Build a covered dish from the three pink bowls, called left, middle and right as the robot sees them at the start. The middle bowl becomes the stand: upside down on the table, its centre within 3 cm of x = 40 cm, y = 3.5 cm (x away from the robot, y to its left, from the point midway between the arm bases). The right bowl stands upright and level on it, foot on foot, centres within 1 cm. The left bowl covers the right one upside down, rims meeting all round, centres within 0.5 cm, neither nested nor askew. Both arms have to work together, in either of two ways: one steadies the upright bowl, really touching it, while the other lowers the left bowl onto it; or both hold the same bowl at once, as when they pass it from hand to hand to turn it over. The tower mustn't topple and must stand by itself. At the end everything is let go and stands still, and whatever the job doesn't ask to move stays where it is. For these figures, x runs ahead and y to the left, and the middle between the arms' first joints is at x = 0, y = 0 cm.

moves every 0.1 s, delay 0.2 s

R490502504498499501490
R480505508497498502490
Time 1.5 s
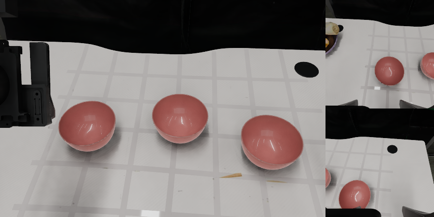C549 R573583324502567574600498499074 L448585320503569572600500496073

R468509513495497504489
R462516515492497504493
R461518516490498504500
R461518516490499504493
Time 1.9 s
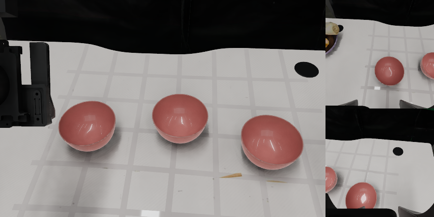C549 R567582327498567574600500503055 L448585320503569572600500496073

R461517515491499504490
R461517515491499505500
R461517514491499505493
R460518515491499504490
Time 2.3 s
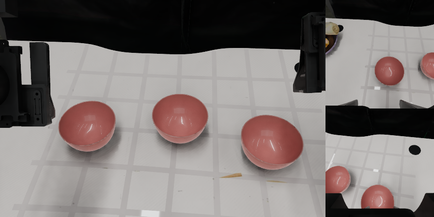C549 R553586333491573568600505508044 L448585320503569572600500496073

R459518514490498504500
R460523514490498504492
R462527514491498504490
R463530513491498504500
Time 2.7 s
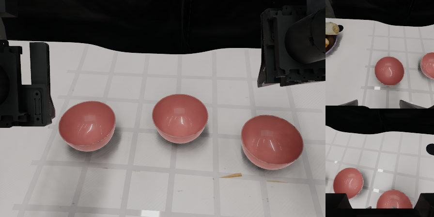C549 R541589338486577563599510511032 L448585320503569572600500496073

R466536513492498503500
R469539512494498503500
R474539510494499503500
R481533505494499502500
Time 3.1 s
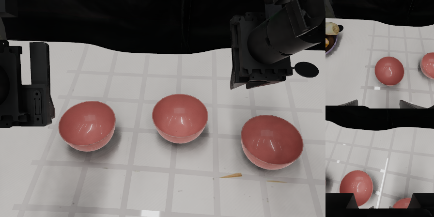C549 R530596344482579558598513512027 L448585320503569572600500496073

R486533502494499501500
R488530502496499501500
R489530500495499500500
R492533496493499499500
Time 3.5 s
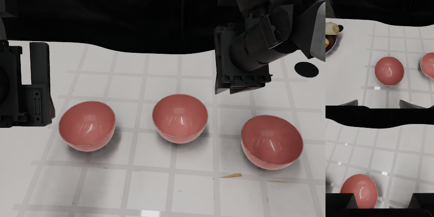C549 R526603348480579558598515513027 L448585320503569572600500496073

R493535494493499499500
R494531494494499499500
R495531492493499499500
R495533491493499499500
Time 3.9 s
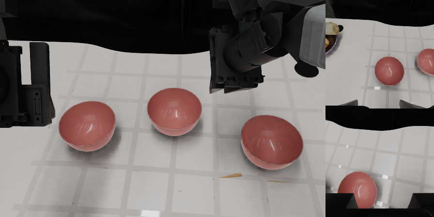C549 R524605350480578559598516513027 L448585320503569572600500496073

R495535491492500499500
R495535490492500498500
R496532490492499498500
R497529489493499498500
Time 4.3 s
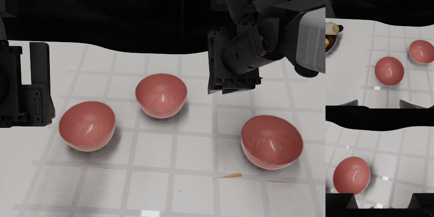C549 R523607351479578559598516513027 L448585320503569572600500496073

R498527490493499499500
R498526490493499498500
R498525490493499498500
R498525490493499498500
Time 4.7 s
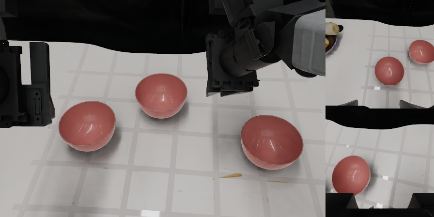C549 R523608351479578559598516513027 L448585320503569572600500496073

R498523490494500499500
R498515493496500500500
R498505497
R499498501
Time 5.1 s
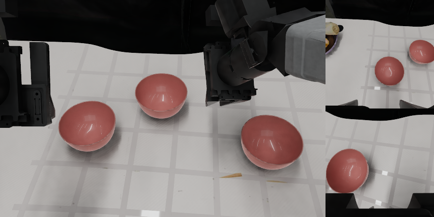C549 R523614349480582554598515512027 L448585320503569572600500496073

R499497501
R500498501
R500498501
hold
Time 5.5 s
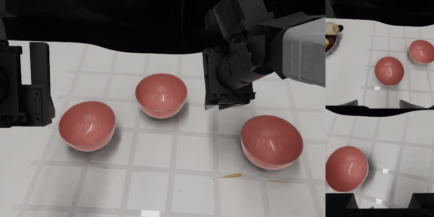C549 R522615348480582553598516512027 L448585320503569572600500496073

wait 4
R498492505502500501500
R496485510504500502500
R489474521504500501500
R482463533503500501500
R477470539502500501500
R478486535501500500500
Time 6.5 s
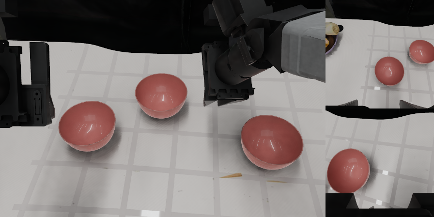C549 R521612351480582553598516512027 L448585320503569572600500496073

R482501527
R490506516
R494508511499501499500
R497506508
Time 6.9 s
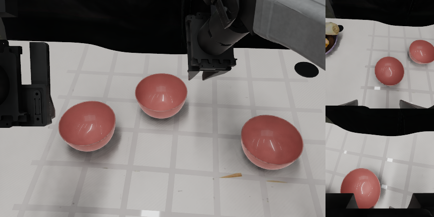C549 R515606361479581554598517513027 L448585320503569572600500496073

R496507508
R497508507
R496509507
R497508506
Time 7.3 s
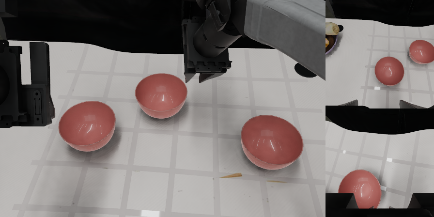C549 R513610363479582553598517513027 L448585320503569572600500496073

R498509505
R498511504
R498512505
R499512503
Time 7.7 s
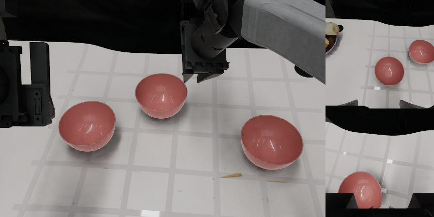C549 R512611364479582553598517513027 L448585320503569572600500496073

R500511501
R500510500
R500510500
R500510500
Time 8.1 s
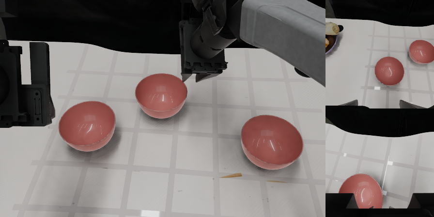C549 R512612365478581554598518513027 L448585320503569572600500496073

R500510500
R500508500
R501505501
R502501501
R502499501
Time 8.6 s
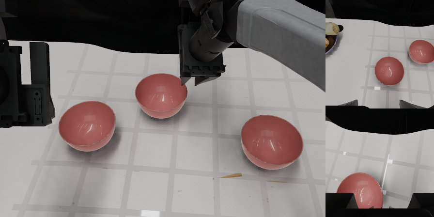C549 R511614364479582553598517513027 L448585320503569572600500496073

hold
hold
hold
R498508503
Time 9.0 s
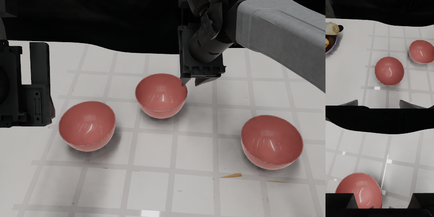C549 R512614365479582553598516512027 L448585320503569572600500496073

R496517505
R495527505
R495537503497500498500
R495534502497499498500
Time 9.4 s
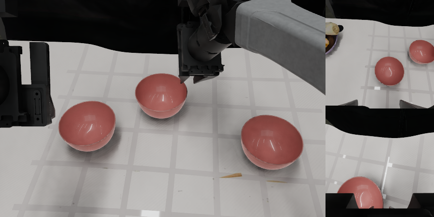C549 R511615367479580555598517513027 L448585320503569572600500496073

R496526501
R497514500
R498507500
R499504499500500500489 L502499501500499497500
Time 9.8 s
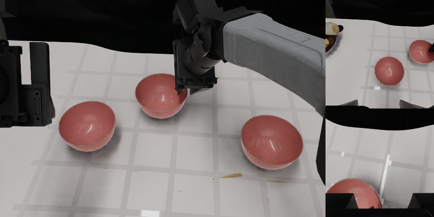C549 R509625368480582553598516512027 L448585320503569572600500496073

R499504499500500500489 L505498501500499495500
R499504497499500500490 L510497502500498490500
R499502498499500500493 L514495504501497486500
R499501498499500500491 L516495504500497483500
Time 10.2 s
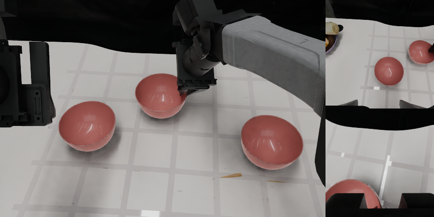C549 R509626368480582554598516512011 L448585320504569572600498497073

R499501498 L517495505500497481500
L517495506500496481500
L517496506500496480500
R497491504502499501497 L517497506499496480500
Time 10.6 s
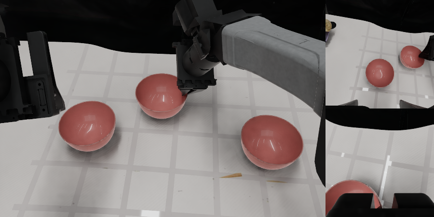C549 R509626368480582554598516512003 L453583321511567574599484500073

R494481510505499502497 L517498505498496480500
R494467508505500505497 L516499504498496481500
R494452507505501507497 L514501504498497483500
R496445505505501508497 L511503503497497485500
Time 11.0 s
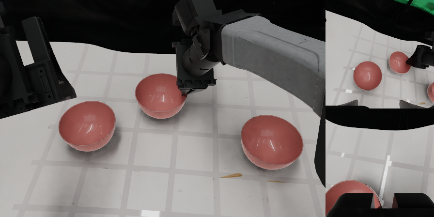C549 R509626369480582554598516512003 L458580323520562576594467503073

R495438503504504515497 L512506502496497484500
R495433498501505521497 L514507502496497483500
R496429492499507526497 L515509501495496481500
R496421492500508529497 L515512499493496480500
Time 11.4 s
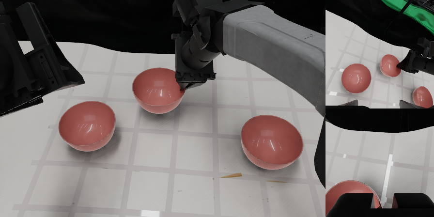C549 R507621367478583552597521509003 L462577325526556578589454504073

R498424489500509530497 L516512499493496480500
R498435482498508529497 L516510499494497480500
R498450477495508528497 L516511498494497480500
R498460473493507528497 L517510497494497480500
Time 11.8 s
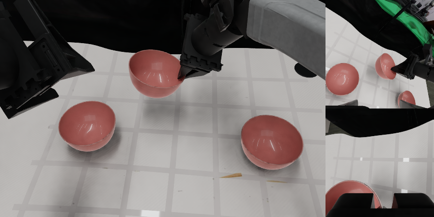C549 R507607364464578551590543499003 L467575327533550580579439506073

R499463473493507528497 L517509497494497480500
R500460473494508528497 L518507496494497480500
R500457473494508529497 L518507496494497480500
R500456472494507529497 L519507496494498480500
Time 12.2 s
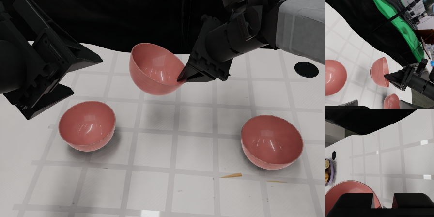C549 R506604357452573548579560488003 L470575329537545581568428508073

R501457471493507528497 L520507496494498480500
R501460471493507528497 L520508495493498480500
R501461471493507528497 L520509495493498480500
R502462471492507528497 L520508496494498480500
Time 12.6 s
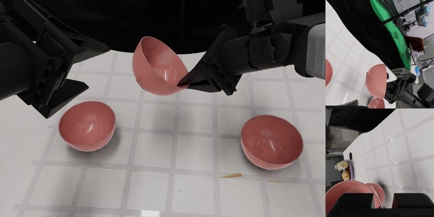C549 R506599349438562548558578475003 L475572331542535584552415510073

R503463471491507527497 L519509496493498480500
R504464471491507527497 L518510496493498481500
R504464471491507527497 L517510497493498481500
R504466472490507526497 L516510497493498481500
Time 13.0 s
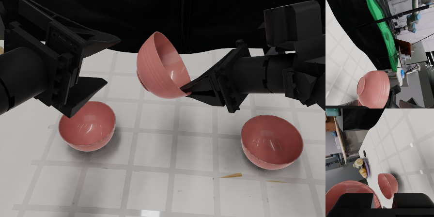C549 R506595340428549549535587464003 L481570332545526585535407510073

R504470480492505519497 L511512497492498486500
R504472483493504518497 L509514498492497488500
R504472485496504517497 L508514499493497489500
R505473483496504516497 L508515500493497490500
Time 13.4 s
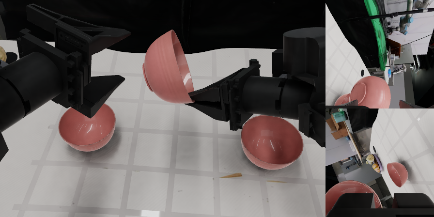C549 R506591333423538551513588454003 L486568332549518586519402510073

R505475486497503513497 L506517500493497492500
R504476488499502511497 L505517501493497493500
R503476488500502511497 L504519501493498494500
R502477487500502511497 L504519501493498494500
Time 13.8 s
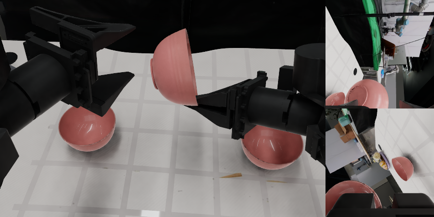C549 R507589330421531553499586449003 L488566332549513586510401510073

R502478488500501509497 L504521501493498495500
R502479490500501508497 L505522501493498495500
R502478491501502508497 L504523502493498496500
R502479492503501506497 L503524502493498497500
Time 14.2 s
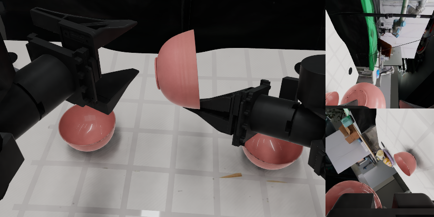C549 R507587328420526554491583445003 L489565332548510587504400509073

R502480494503501505497 L501525502493499498500
R502481497504501503497 L501525502493499499500
R502481497505501502497 L501525502492499500500
R502481497505501502497 L501525501493499500500
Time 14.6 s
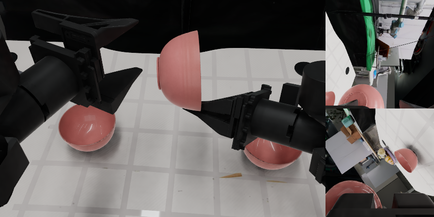C549 R507587326420524554487582444003 L490565332548508587500400509073

R503481497505500502497 L501521501494500501500
R502485498504500502497 L500513500496500501500
R501492499 L500504500
R501497500
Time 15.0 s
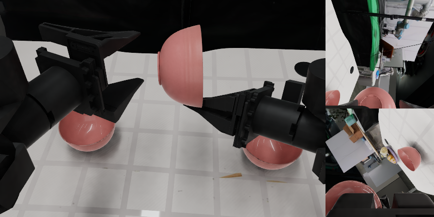C549 R507583326420522555485583446003 L490570332547513587500401514073

R501498500
R501498500
hold
hold
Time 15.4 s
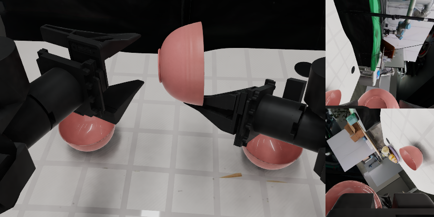C549 R507582325419521555485583446003 L490571332547514587500401515073

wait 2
L504499500500500499500
L507500500
L509501500500500498500
L508501501
L507502501500498497500
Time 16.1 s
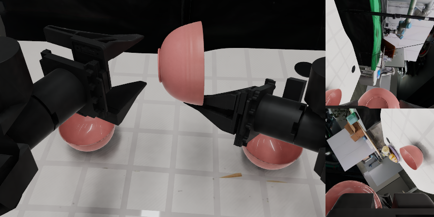C549 R507582325419521555485583447003 L492571332548514587501401516073

L508503502500498497500
L505503502500498497500
L502502503
L499502503
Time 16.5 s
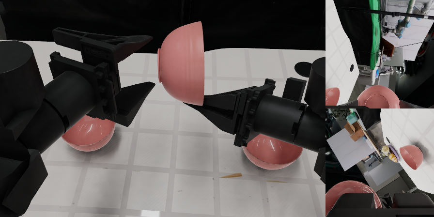C549 R507582325419521555485583447003 L495571332548512587499401515073

L500501502
hold
hold
hold
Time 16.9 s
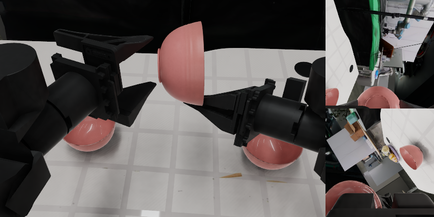C549 R507582325419521555485583447003 L495571332547512587498401515073

hold
hold
hold
hold
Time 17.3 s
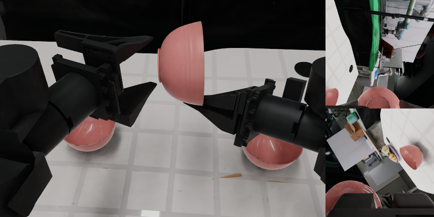C549 R507582325419521555485583447003 L495572332547512588497401515073

L503500499
L506500498
L508500498
L506499499
L503499500
hold
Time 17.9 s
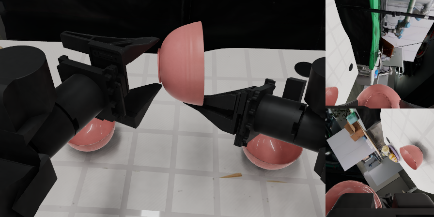C549 R507582325419521555485583447003 L497572331548512587497401515073

hold
hold
hold
hold
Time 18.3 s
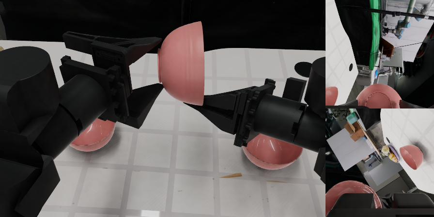C549 R507582325419521555485583447003 L498572331547512587497401515073

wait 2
L500499500500500500463
L501499500500500500463
L500499500500500500478
L500499500500500500487
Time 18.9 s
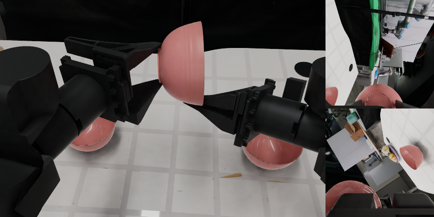C549 R507582325419520555485583447003 L498572331547512588497401515055

L500499500500500500487
L500499500500500500487
R500501500500500500521
R500500500500500500521 L500500500
R500500500500500500532
R501500500500500500512
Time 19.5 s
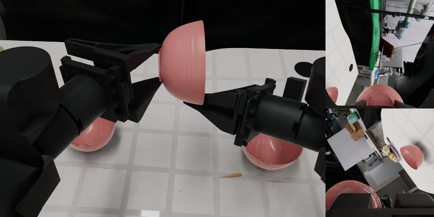C549 R507582325419520555485583447016 L498572332547512588497401515051

R512500499500500500507
R523499497
R535500495501498497500 L495500500501501503490
R540506492501496493500 L490501501502502506490
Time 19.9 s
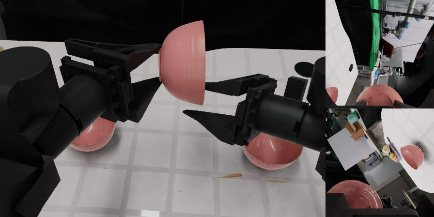C549 R509581325419519556484584447039 L498572332547512588497401515051

R531508491503494492500 L489499500503502507490
R523507492508491488500 L491498502507504513490
R520506495511489483500 L495499502510507518490
R521502499515487480500 L499497504512509522490
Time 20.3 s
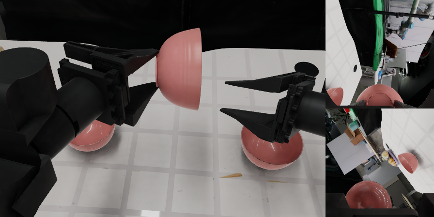C549 R522582326421524556486583446039 L496574331547516587501401517051

R523499503520486478500 L501496506514509524490
R523502504520486477500 L502498507514509525490
R523509506519485476500 L502500507514509526490
R525513507518486476500 L503501506514510526490
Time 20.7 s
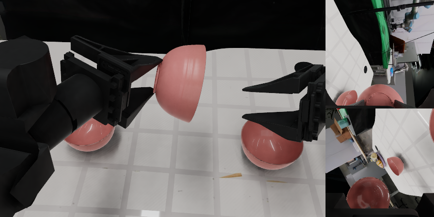C549 R530584324421538549508585448039 L496578332549521584523403511051

R526514509519486475500 L504500506515510526490
R527515509519486475493 L504499506515511526490
R529516511518487474493 L506500507514511526490
R530518512517488473493 L505500508514510526490
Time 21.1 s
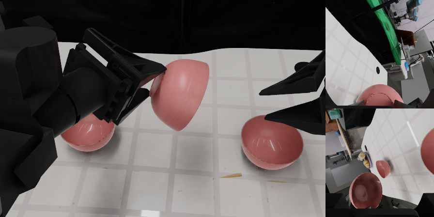C549 R537585324424549543533586460036 L496582333550527582547412501051

R532519513516489473495 L504500509515510526490
R532520513514489473500 L503500509515509526490
R534521512513489473500 L502500510515508527490
R534521512512489472500 L502501510514508527490
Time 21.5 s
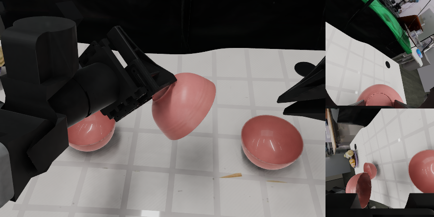C549 R543587325430558543553582476022 L498586333552533579564424489051

R535520511512489472500 L501501512514508527490
R535520511511489472500 L500501513515508526490
R536520510510490473500 L500501512515508526490
R535522510509490473500 L500501511514508527490
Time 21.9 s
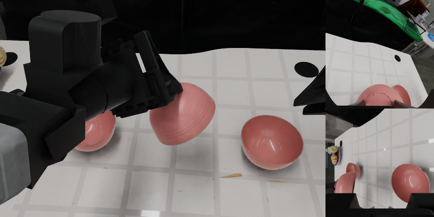C549 R553591327442569544574567494024 L499590334551540577581448474051

R534523510508490473500 L501501512513508527490
R528531511508490473500 L500503513514508526490
R523538513508490473500 L500507514514508526490
R516542510504493477500 L499518512512506521490
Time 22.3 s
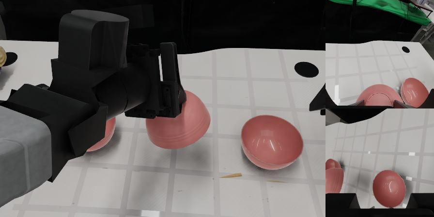C549 R560594328453575547587550507024 L500593335548545576588469463051

R506544501499494482500 L498527511510504515490
R503540501499495485500 L496536507506502511490
R503533499497497489500 L494538500501501510490
R503529498496498491500 L495538499499501507490
